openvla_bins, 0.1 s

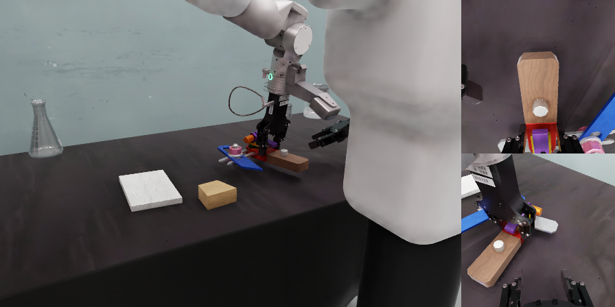R 203 -32 963, -84 35 41, 30 -32 90, 54. L 91 -10 955, -12 89 45, -71 23 -66, 42. Camera 366, 0 -94 -34

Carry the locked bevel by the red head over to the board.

128 128 128 128 128 128 193 115 125 125 128 134 130 0
